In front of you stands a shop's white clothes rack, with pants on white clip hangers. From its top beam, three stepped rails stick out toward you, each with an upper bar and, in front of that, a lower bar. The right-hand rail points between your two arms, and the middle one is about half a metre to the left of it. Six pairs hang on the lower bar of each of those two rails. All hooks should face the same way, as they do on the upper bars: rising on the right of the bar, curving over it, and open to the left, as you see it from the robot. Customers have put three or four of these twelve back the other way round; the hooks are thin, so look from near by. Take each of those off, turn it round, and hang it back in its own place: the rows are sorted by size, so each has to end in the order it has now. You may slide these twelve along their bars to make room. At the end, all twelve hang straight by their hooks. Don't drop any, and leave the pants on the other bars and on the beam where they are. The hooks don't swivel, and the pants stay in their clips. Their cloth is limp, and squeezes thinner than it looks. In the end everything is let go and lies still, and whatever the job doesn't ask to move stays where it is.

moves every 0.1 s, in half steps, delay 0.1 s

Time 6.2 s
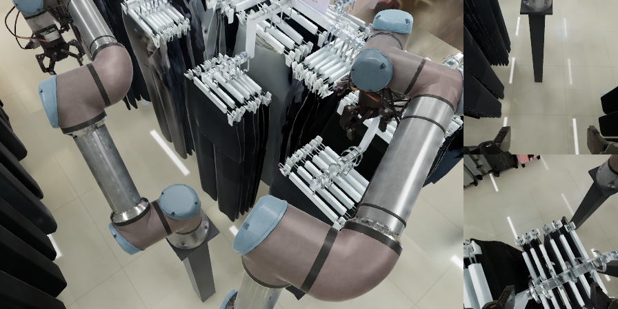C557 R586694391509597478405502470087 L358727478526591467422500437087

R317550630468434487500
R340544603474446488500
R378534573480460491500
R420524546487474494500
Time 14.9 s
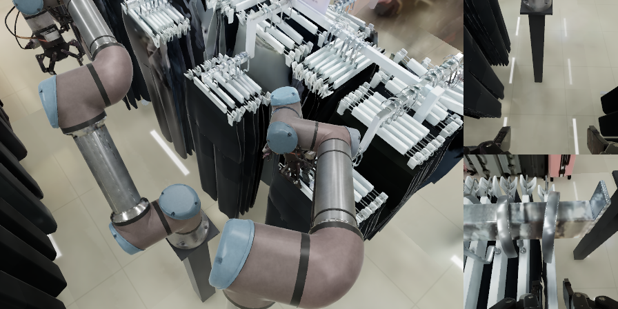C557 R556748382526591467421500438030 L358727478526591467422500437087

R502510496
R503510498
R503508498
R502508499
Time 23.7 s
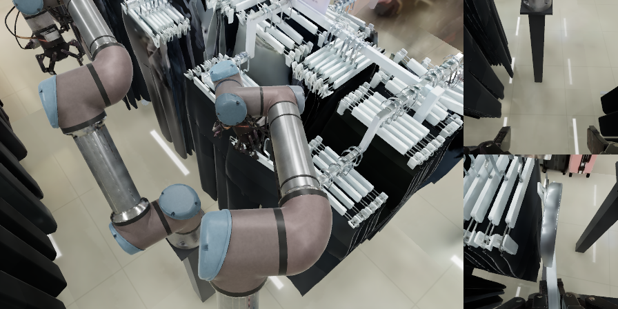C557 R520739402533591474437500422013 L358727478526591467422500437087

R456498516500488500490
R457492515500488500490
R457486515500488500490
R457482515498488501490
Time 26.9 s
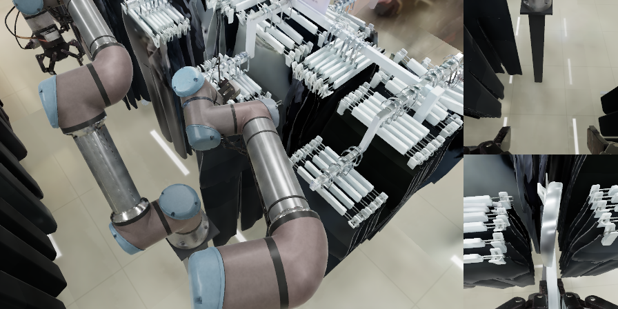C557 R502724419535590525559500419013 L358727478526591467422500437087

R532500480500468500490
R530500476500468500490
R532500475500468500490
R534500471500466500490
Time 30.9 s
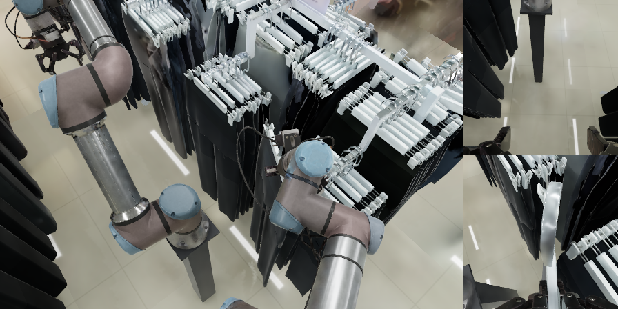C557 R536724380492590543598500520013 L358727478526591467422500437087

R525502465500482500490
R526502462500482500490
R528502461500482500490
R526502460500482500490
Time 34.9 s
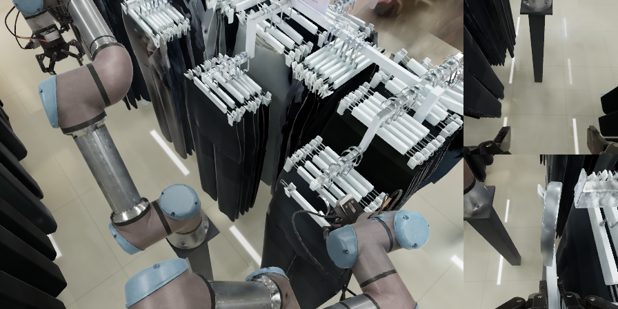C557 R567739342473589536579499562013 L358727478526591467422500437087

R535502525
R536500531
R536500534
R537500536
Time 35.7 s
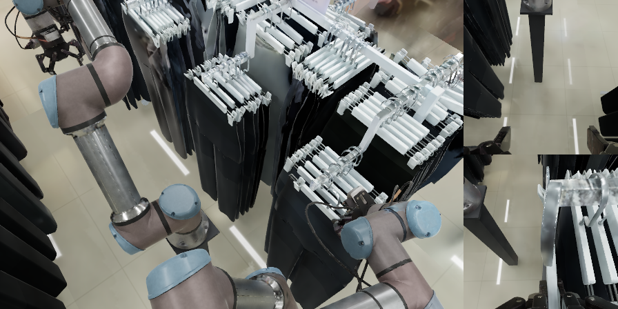C557 R575739348473589535579500562013 L358727478526591467422500437087

R514502534
R513502532
R509502525
R502502522
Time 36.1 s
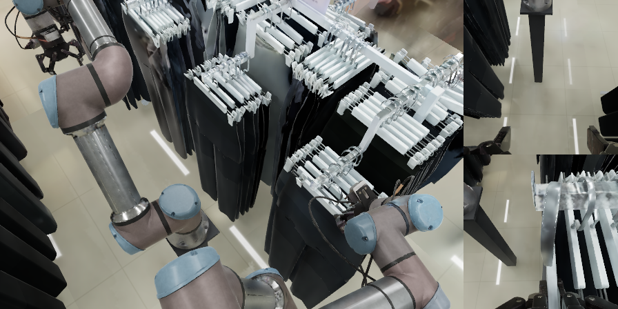C557 R577739351473589535579500562013 L358727478526591467422500437087

R498502520
R493502519
R492502517
R492502517
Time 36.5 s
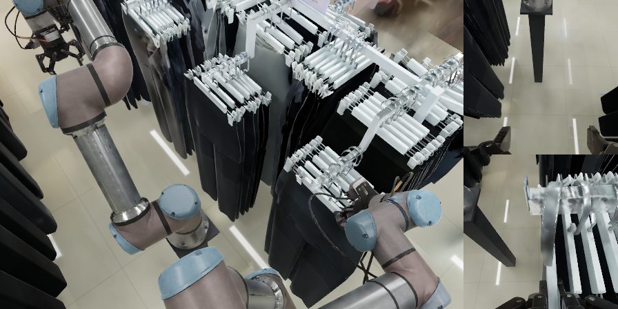C557 R577740354473589535579500562013 L358727478526591467422500437087

R491502515
R491502515
R491502513
R491502513
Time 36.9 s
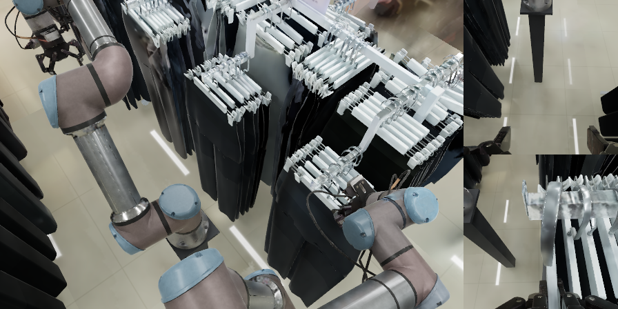C557 R576740355473589535579500562013 L358727478526591467422500437087

R493502511
R494502509
R494504509
R494504509
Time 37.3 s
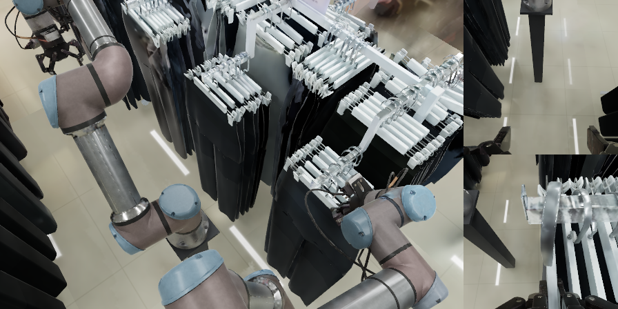C557 R575740357473589535579500562013 L358727478526591467422500437087

R494504509
R494504509
R494504509
R493504507
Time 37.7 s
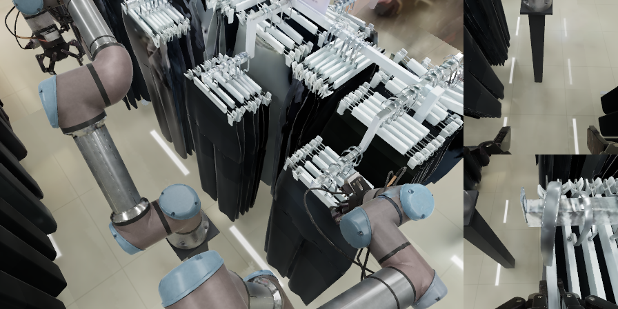C557 R575740358473589535579499562013 L358727478526591467422500437087

R493502507
R493502507
R493502507
R494502506
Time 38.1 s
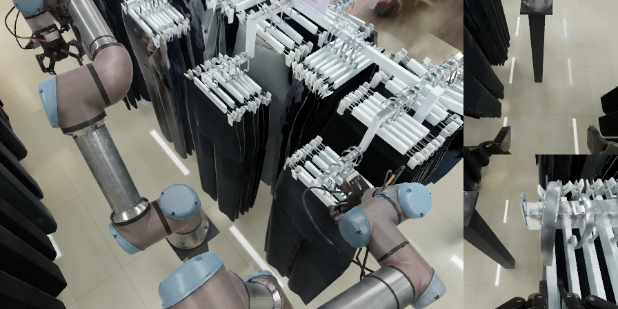C557 R574740358473589535579499562013 L358727478526591467422500437087

R496504505
R498504504
hold
hold
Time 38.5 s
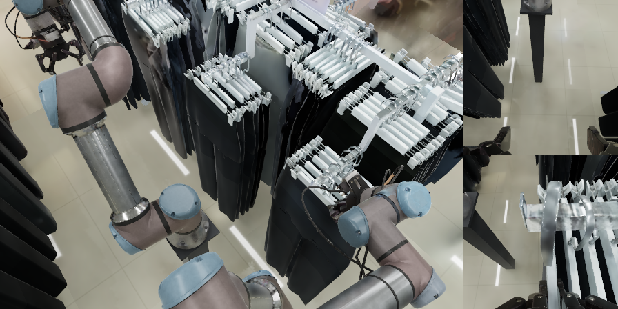C557 R574740359473589535579500562013 L358727478526591467422500437087

hold
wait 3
R495502508
R491504515
R490506518
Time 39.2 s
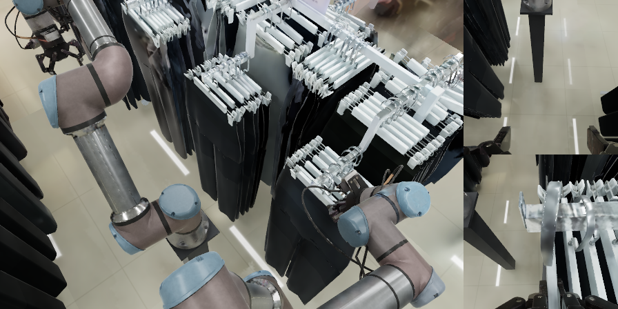C557 R574741359472589535579500562013 L358727478526591467422500437087

R489510516
R491514513
R494516509
R494518506
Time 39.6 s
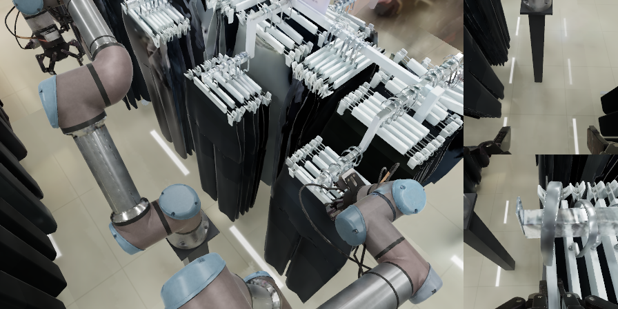C557 R572742361472589535579500562013 L358727478526591467422500437087

R496520505
R495520508
R495520508
R494520509
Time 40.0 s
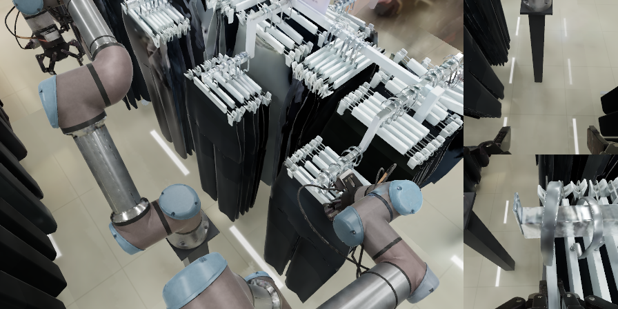C557 R572744362472589535579500562013 L358727478526591467422500437087

R494518509
R494516509
R495514508
R494512506
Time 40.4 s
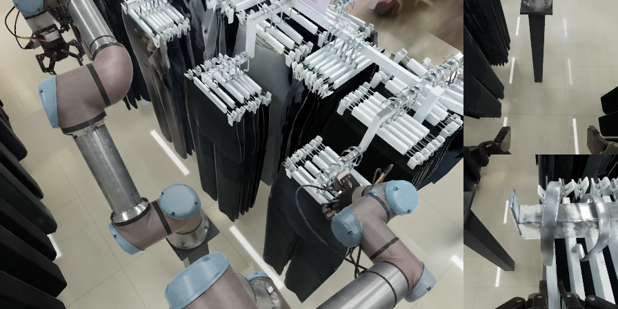C557 R571746363472589535579500562013 L358727478526591467422500437087

R494510506
R496510505
R496510505
R496508505
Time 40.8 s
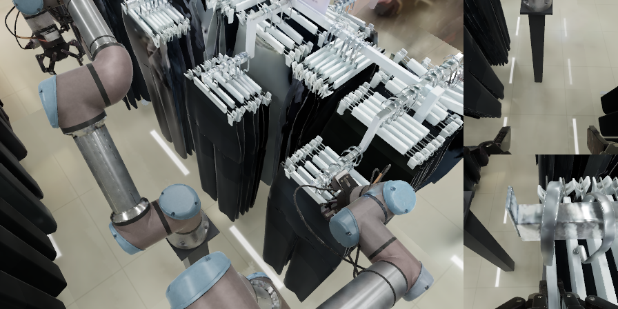C557 R570748364472589535579500562013 L358727478526591467422500437087

R496508505
R498508504
R498506504
R499506503
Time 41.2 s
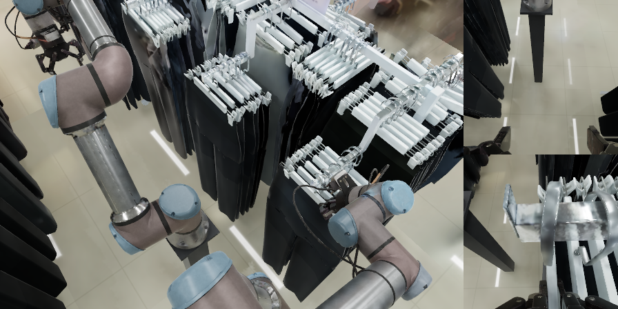C557 R570749364472589535579500562013 L358727478526591467422500437087

R498506501
R500506500
R500508500
R500508500
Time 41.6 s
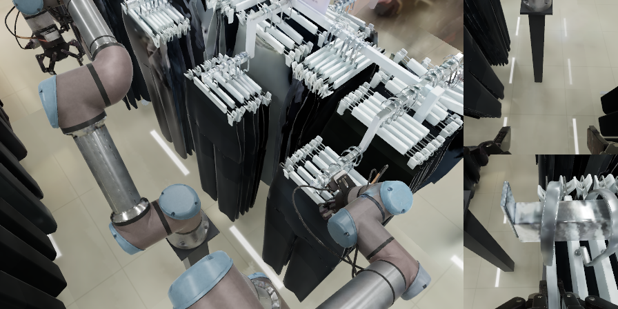C557 R570750365472589535579500562013 L358727478526591467422500437087

R500508500
R500508500
R500506500
R500504500
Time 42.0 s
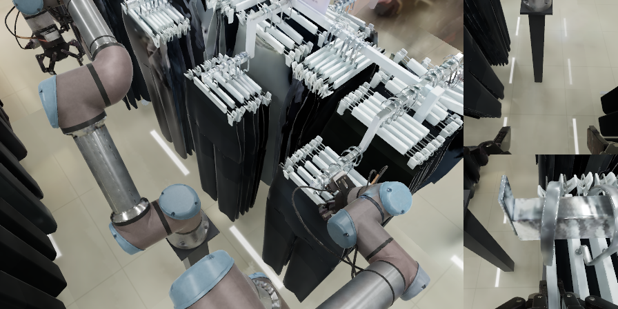C557 R570751365472589535579500562013 L358727478526591467422500437087

hold
hold
hold
hold
R500500500500498500514
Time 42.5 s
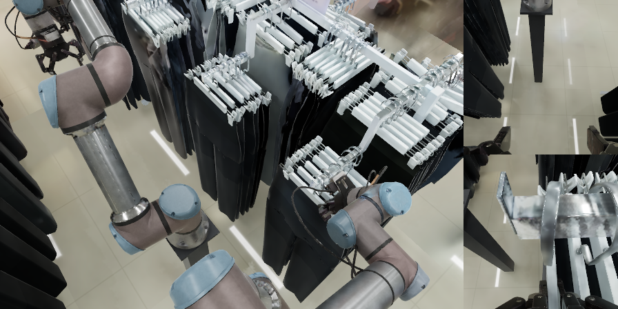C557 R570751365472589535579500562013 L358727478526591467422500437087

R500500500500498500509
R500500500500498500509
R500500500500500500509
R500500500500500500507
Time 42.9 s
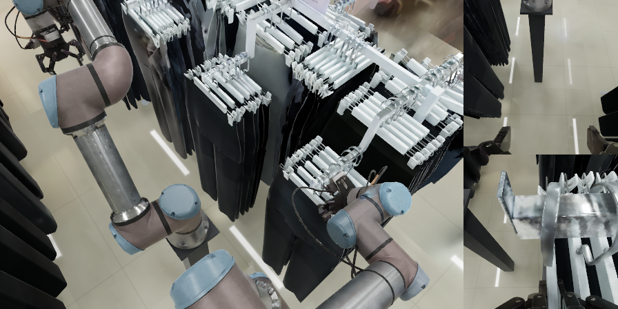C557 R570751365472589535578500562019 L358727478526591467422500437087

hold
hold
hold
hold
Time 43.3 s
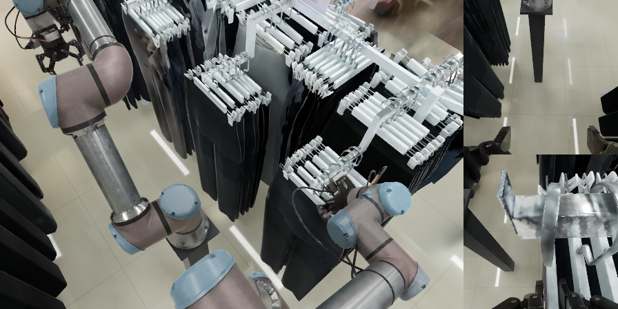C557 R570751365472589535578500562022 L358727478526591467422500437087

hold
hold
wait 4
R514458481
R528416466
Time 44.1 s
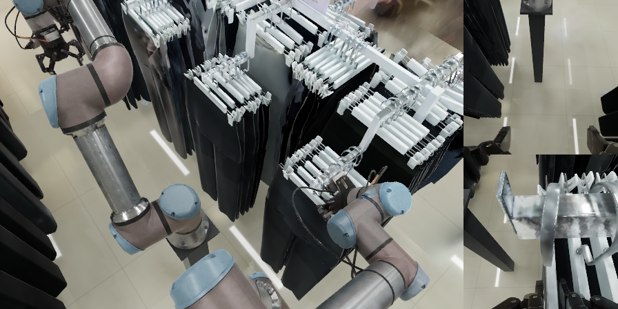C557 R570751365472589535578500562022 L358727478526591467422500437087

R534390457
R536378456
R529360463
R520344471
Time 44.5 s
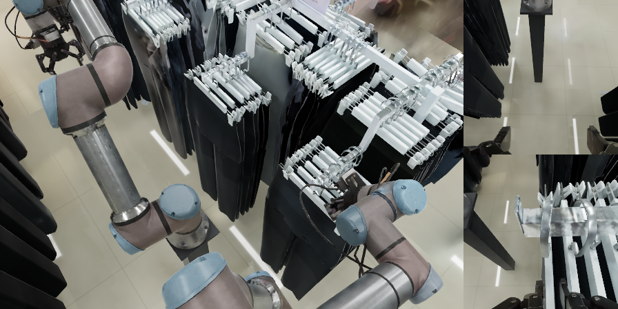C557 R573740361472589535578500562022 L358727478526591467422500437087

R512376481
R506410487
R502448492
R501474494
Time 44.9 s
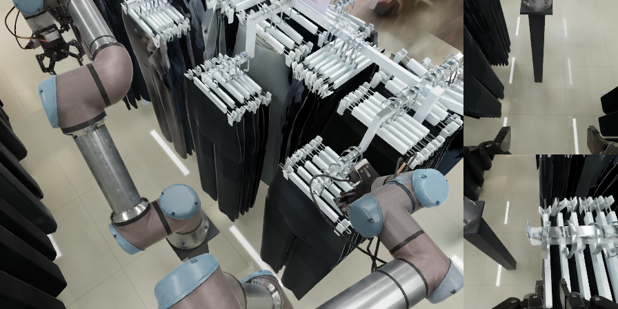C557 R575725358472589535578500562022 L358727478526591467422500437087

R501488497
R502494499
hold
hold
